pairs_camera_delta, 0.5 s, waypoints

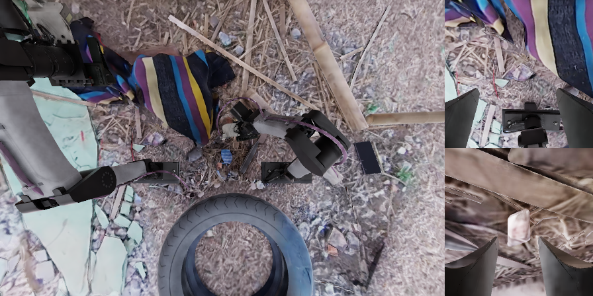R 134 -84 828, -10 9 99, -19 -98 7, 45. L -351 -193 457, -2 -43 90, 100 -1 2, 87. Camera 854, 1 -7 -100

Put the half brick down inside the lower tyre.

R: position x=+0 y=+1 z=+13 rotation rx=+0.4 ry=+0.2 rz=+0.3 grip=-1 | L: position x=+0 y=+0 z=+0
